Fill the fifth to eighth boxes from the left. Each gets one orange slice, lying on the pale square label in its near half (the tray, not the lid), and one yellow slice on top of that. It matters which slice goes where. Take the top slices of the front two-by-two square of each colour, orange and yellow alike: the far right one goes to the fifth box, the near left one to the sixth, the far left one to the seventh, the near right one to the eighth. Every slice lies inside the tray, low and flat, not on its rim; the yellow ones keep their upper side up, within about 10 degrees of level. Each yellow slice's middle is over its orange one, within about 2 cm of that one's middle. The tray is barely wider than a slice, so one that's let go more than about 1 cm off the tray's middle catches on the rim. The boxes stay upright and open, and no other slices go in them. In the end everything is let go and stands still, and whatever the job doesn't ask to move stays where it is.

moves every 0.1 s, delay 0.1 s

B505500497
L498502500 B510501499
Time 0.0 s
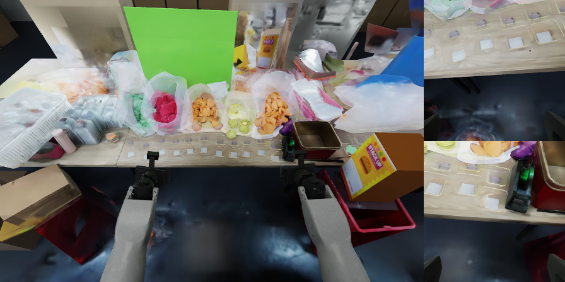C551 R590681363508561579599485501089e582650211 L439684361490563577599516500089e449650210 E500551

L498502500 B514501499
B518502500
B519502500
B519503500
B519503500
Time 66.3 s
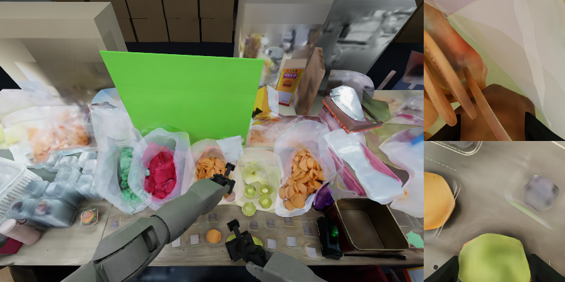C551 R525729297476587544590502544060e618640211 L521731365520587545589503455053e449636264 E500551

L499500500500500500509
hold
hold
hold
R500491501 L500493499
R500483501 L500486499
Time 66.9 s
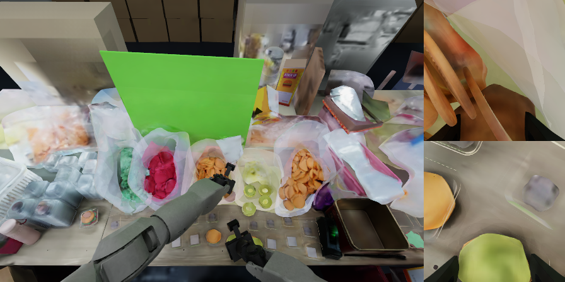C551 R525728297476586544590502544060e618640211 L521731365520587545589503455053e448636264 E500551

R503472506500505501518 L498475498
R509468512500510500518 L495468498
R519479527499516500510 L485471480500496500500
R524492538499519501500 L476478463499494500500
R529501547499521501500 L468497443498494500500
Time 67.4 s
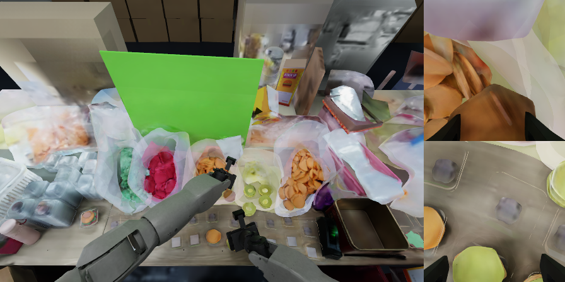C551 R530717305484586548596502529077e617641209 L520715364520585548591503458053e440637259 E500551

R529502548500521501500 L465510435497495501500
R526503546500519500500e467514506 L462512435498494501500
R522504542500517500500e463514507 L464508438498493501500
R511515526499511501500 L465504441499493500500
R503524514499504501500 L467505441499494500500
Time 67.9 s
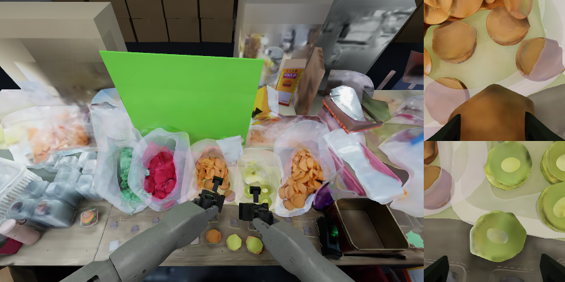C551 R546718329501586551600502496077e604646212 L504716336514586548595503468053e422640236 E500551

R502524505 L465506439499494500500
R505519502e491503500 L464506439498493501500
R501509501e491503497 L466505443499495501500
R496502500 L470506448499496500500
R496500500 L476512460e485492464
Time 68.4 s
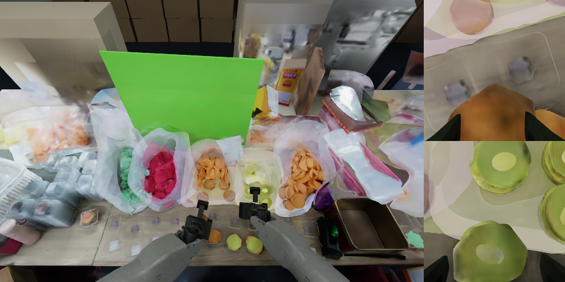C551 R547726331502586550600501494077e599647215 L490717310510586549597502477053e408637215 E500551

R499500499 L480518471e494496471
L492519483
L500520489
Re495502496 L500511498
Re495502496 L501503502
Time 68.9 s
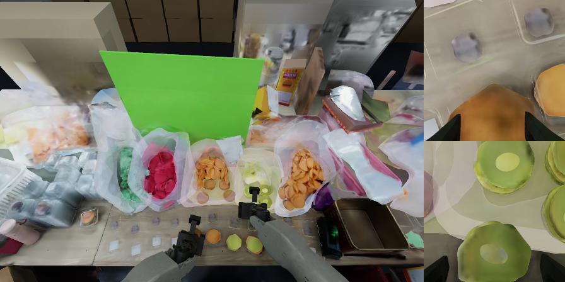C551 R547726331502586550600502494077e599648215 L484724300509587549598502479053e405634205 E500551

R498501498 L500500502
L500499502
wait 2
R499504502500501501500 L500503500
R499508503 L500507500
R499510504 L500508500
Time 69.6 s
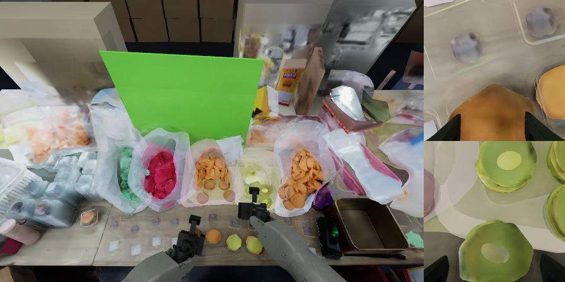C551 R546727331501587550600503494077e597648214 L484725300509587549598502479053e405635206 E500551

R502508504500501499500 L500508500
R501504506 L501506500
R500503505e492502501 L501505500
R500501503e494502499 L501502501
hold
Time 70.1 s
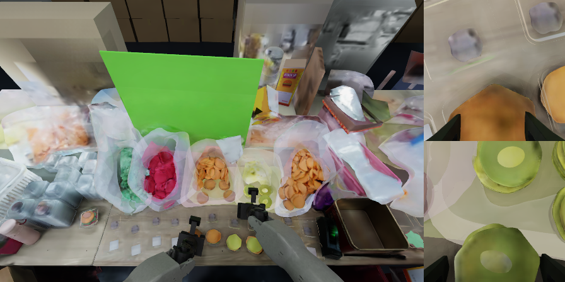C551 R546730333502586550600502493077e595649215 L484728300508587549598502479053e406635206 E500551

hold
R502502499
R502501500
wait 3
R501502500
R501503500
R501503500
R501502501
hold
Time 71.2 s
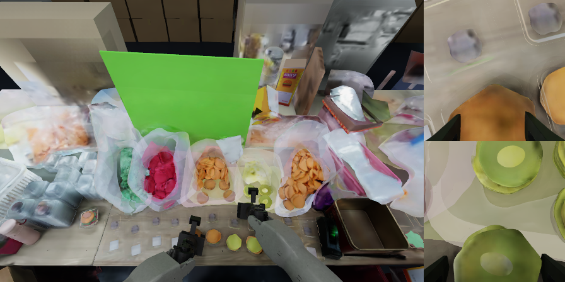C551 R546731333502587550600502493077e594649215 L484728301509587549598502479053e407636206 E500551

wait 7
R500499500
R500497500
R500498500
hold
hold
hold
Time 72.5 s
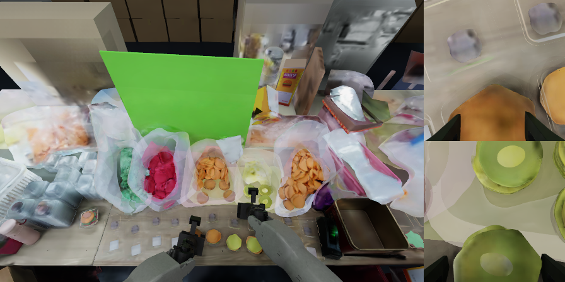C551 R546731333502587550600502493077e594649215 L484728301509587549598502479053e407636206 E500551

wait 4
R500499500500500500495 L499501499
R500500500500500500495 L499500498
R500500500500500500495 L499500498500500500514
R500500500500501500495 L499500498500500500506
R500500499500501500495
R499501499500500500495
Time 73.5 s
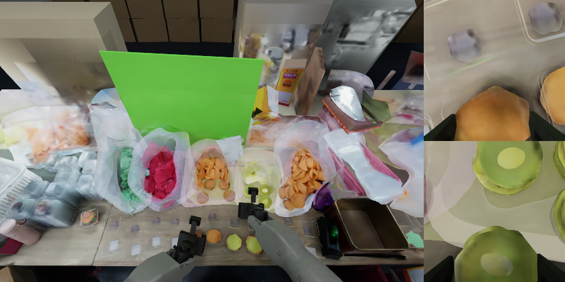C551 R546731333502587550600502493067e594649215 L484728301508587549598502479061e407636206 E500551

R499501499500500500495
R500500500500500500495
R499500500500500500495
R499501499500500500495
R499501500500500500495
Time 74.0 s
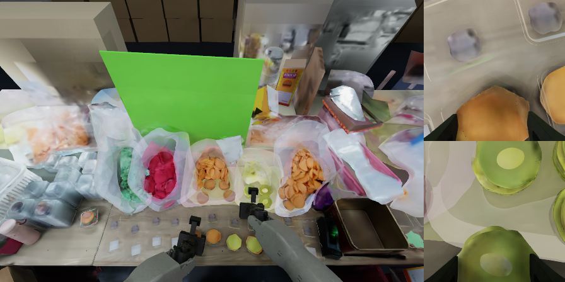C551 R546731333502587550600502493057e594649215 L484728300509587549598502479060e407636206 E500551

R499500500500500500495
R500500500500500500495
R500500500500500500495
R500500500500500500495
R499500500500500500495
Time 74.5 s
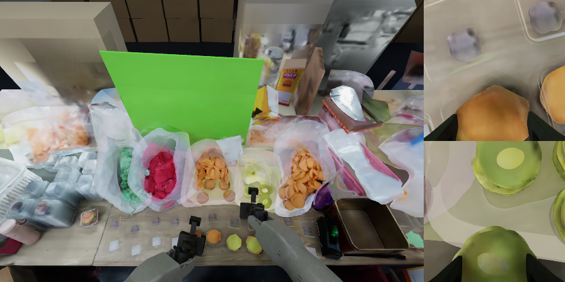C551 R546731333502587550600502493053e594649215 L484728300509587549598502479060e407636206 E500551

R499500500500500501509
hold
hold
hold
R500496501 L500492500
R500492503 L500483500
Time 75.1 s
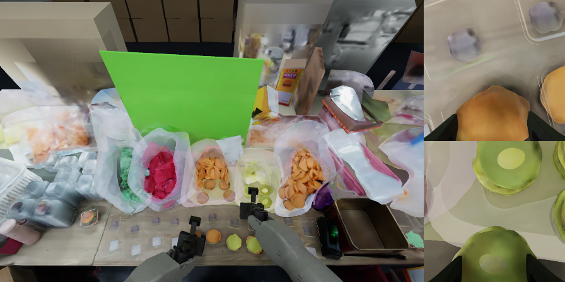C551 R546730333502586550600502493053e594649215 L484728300508587549598502479060e406635205 E500551

R500479504500499500500 L494472501500497500500
R501470503500497499500 L488465504500492500500
R487468492500489499500 L469468507500487500500e495495478
R473474480500482500500 L456475507499485500500e496494474
R457488466500477500500 L446483504499483500500
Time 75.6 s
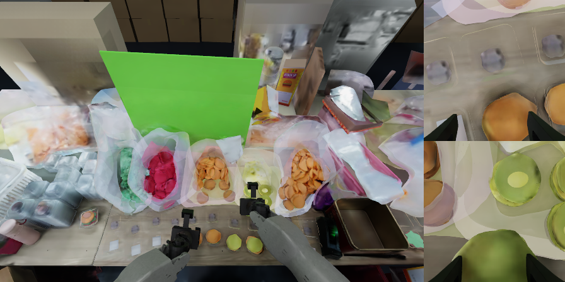C551 R542718333496586551600503502053e598648214 L475713304502586551600502493059e403633201 E500551

R450499460500476499500 L448488502498484500500
R448503460499475499500 L449488504499485500500e498495480
R447501463500475499500 L453485509500486500500e505499480
R453496472501478500500 L463489505500491500500
R458496477502480500500 L477496498498497498500
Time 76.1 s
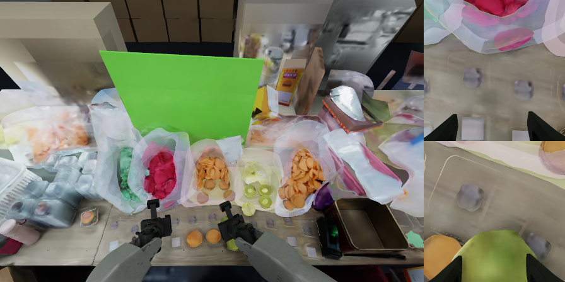C551 R515719310475587542589504545053e605646214 L447705309486586550598504520059e401630192 E500551

R468504482501488499500e500499517 L482496500
R475510486501496499500e492502510 L478493505e500499493
R488515495 L489496503e508504491
R494516500
R500511502 L510505493
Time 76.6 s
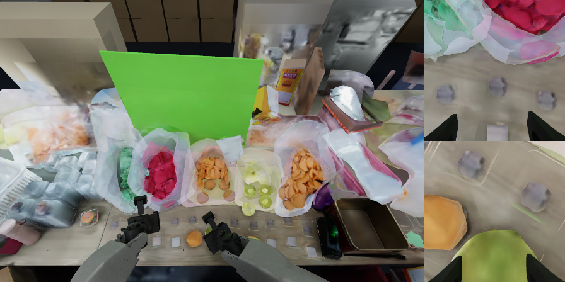C551 R501722302469586539582503558053e604646219 L438703311485586549598504522059e399628189 E500551

R502506502 L505501498
R500500503 L502499502
R500499502 L501499501
hold
hold
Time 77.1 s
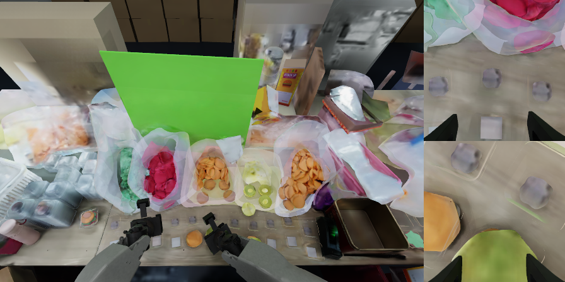C551 R502724302470587540582503557053e603646219 L440704309487587548598503521059e400629188 E500551

hold
L501499501
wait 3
R500504501
R500508500
R501510500
R500511499
R499508499
R499506500
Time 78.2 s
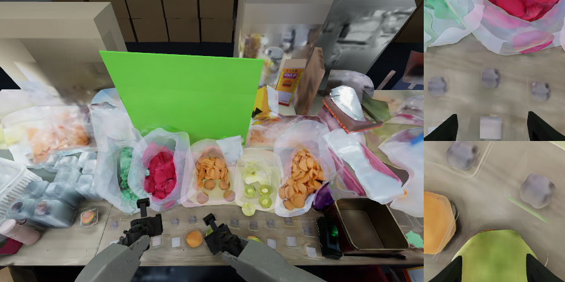C551 R502727302470587540582503557053e603646220 L440704309487587548598503521059e400629188 E500551

R499503500e502499507
Re503499506
R501500501
R504500503
R504501501
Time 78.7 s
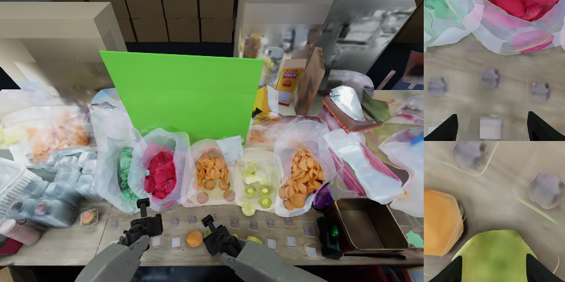C551 R501728301468586539581503558053e602646221 L440704309487587548598503521059e400629188 E500551

R503501500
R503501500
R502501500
hold
hold
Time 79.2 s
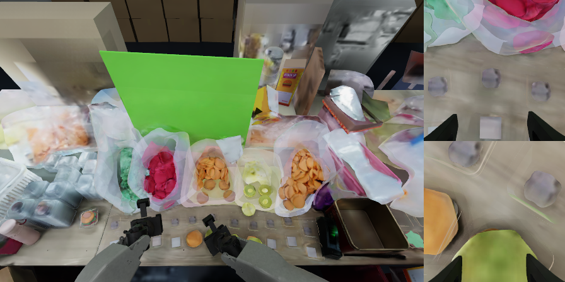C551 R502729301469587540582503558053e603646221 L440704309487587548598503521059e400629188 E500551

hold
R500500500500500500514
R500500500500500500507
hold
hold
hold
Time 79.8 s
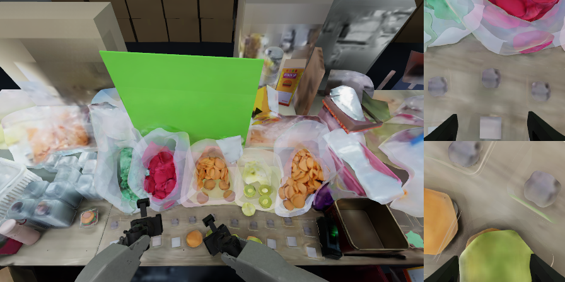C551 R502729301469587540582503558060e603646221 L440704309487587548598503521059e400629188 E500551

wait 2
R499491500
R500481500
R507470507501502500513
R515467512502503501513
R534480523503508501508
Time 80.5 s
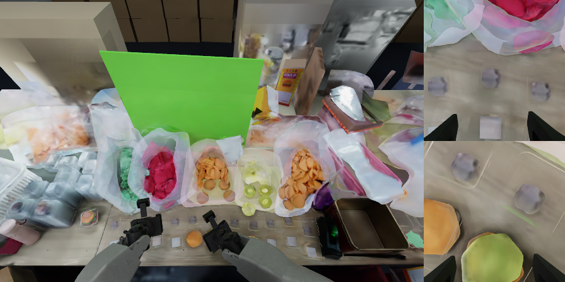C551 R503720304470586541583502556068e605645221 L440704309487587548598503521059e400629188 E500551

R550494532505513501500
R559504537506516501500e520492497
R557506534505515501500e518493497
R556505535505514501500
R554503537506515502500
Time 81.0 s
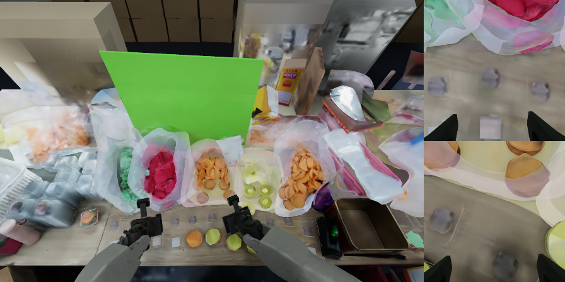C551 R527716322478581555593501536072e613642220 L440704309487587548598503521059e400629188 E500551

R553503536506515502500
R554504535506515501500
R554505536505515501500
R553504537505515502500e493503501
R549504535505511502500e493503504
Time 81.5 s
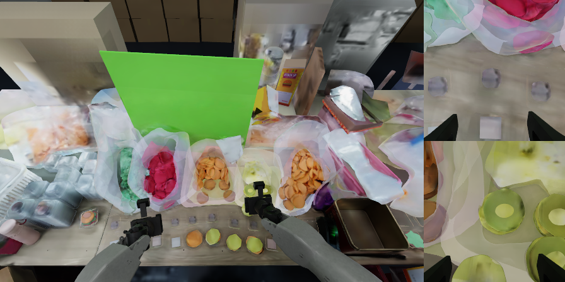C551 R554717342492574567600502509072e616641220 L440704309487587548598503521059e400629188 E500551

R541504532504508502500
R525515519501503501500
R518522515
R507522508
R500518504
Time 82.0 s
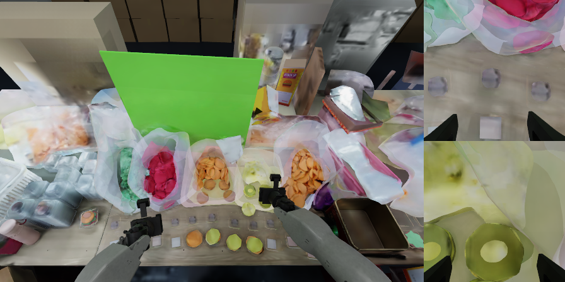C551 R572723353499571570600503499072e614641224 L440704309487587548598503521059e400629188 E500551

R495509501
R495504500
R498500501
R498499502
R498499501
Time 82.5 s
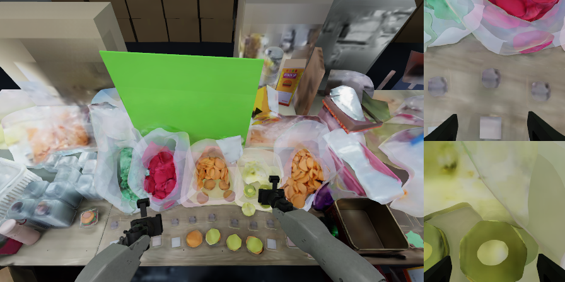C551 R571727354498571570600504499072e612642225 L440704309487587548598503521059e400629188 E500551

R499499501
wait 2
R498499501
hold
R498502503500501500500
R498505506500502500500
R497506507500503500500
R497504507
R498503505
R500503504
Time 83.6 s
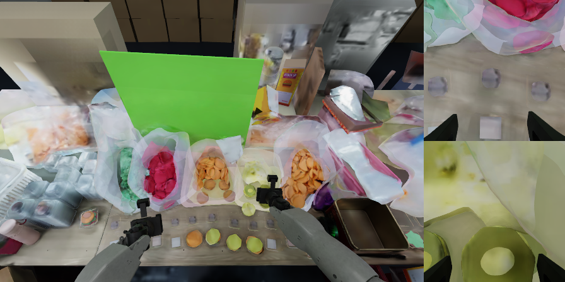C551 R570729356500571570600504497072e609643227 L440704309487587548598503521059e400629188 E500551

R501501503
hold
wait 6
R499502500
R499503500
R500503500
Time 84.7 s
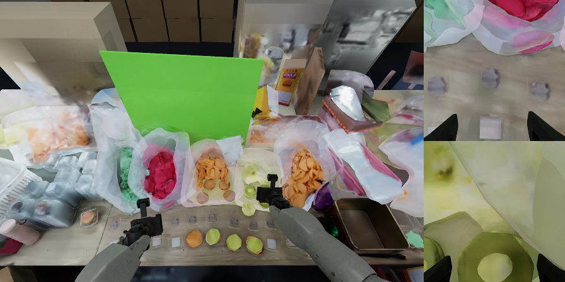C551 R570730357500571570600503496072e608643228 L440704309487587548598503521059e400629188 E500551

R500502499
hold
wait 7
R500501500500500500495
R500501500500500500495
R500500500500500500495
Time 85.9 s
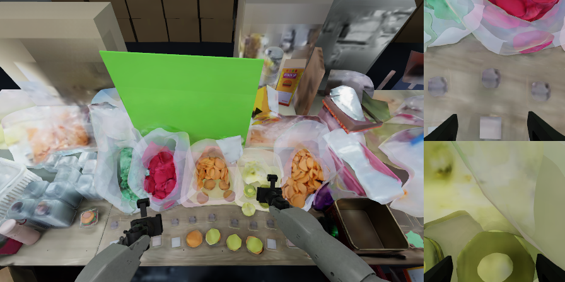C551 R570730357500571571600503496068e608643228 L440704309487587548598503521059e400629188 E500551

R499499500500500500495
R499499500500500500495
R500500500500500500495
R500500500500500500495
R500499501500500500495
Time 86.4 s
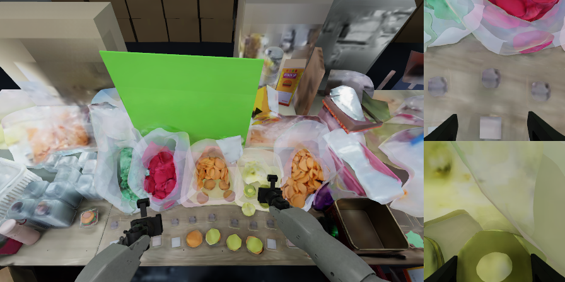C551 R570731357500571570600503496058e608643228 L440704309487587548598503521059e400629188 E500551

R499499501500500500495
R499499500500500500495
R499499500500500500495
R500500500500500500495
R500500500500500500495
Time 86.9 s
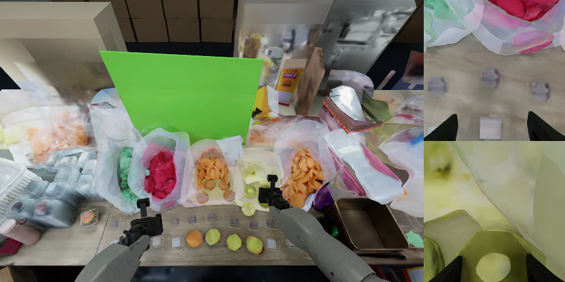C551 R570731357500571570600503496053e608643228 L440704309487587548598503521059e400629188 E500551

R500499501500500500509
hold
hold
hold
R499492500
R499485500
